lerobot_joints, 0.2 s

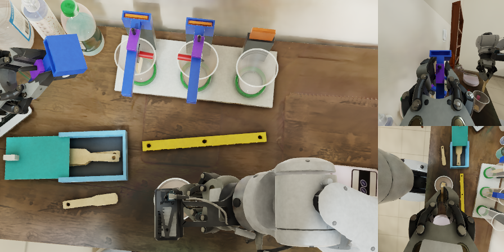R joints -43 -46 33 -132 -23 -24 73, 230 5 221, -8 62 -78, 99 15 1, 4. L joints 68 -17 -44 -98 46 -34 59, 390 225 359, 42 -83 37, -89 -46 0, 19. Camera 227 -1 1007, 16 2 -99, 14 -99 0
{"right_j1.pos": -42.5, "right_j2.pos": -46.3, "right_j3.pos": 33.3, "right_j4.pos": -131.6, "right_j5.pos": -23.3, "right_j6.pos": -24.5, "right_j7.pos": 72.8, "right_grip.pos": 4, "left_j1.pos": 68.1, "left_j2.pos": -16.9, "left_j3.pos": -43.7, "left_j4.pos": -98.5, "left_j5.pos": 45.7, "left_j6.pos": -33.7, "left_j7.pos": 58.8, "left_grip.pos": 16}

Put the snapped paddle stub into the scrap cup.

{"right_j1.pos": -38.9, "right_j2.pos": -48.3, "right_j3.pos": 29.2, "right_j4.pos": -131.6, "right_j5.pos": -24.5, "right_j6.pos": -23.5, "right_j7.pos": 73.6, "right_grip.pos": 0, "left_j1.pos": 68.1, "left_j2.pos": -16.9, "left_j3.pos": -43.7, "left_j4.pos": -98.5, "left_j5.pos": 45.7, "left_j6.pos": -33.7, "left_j7.pos": 58.8, "left_grip.pos": 0}
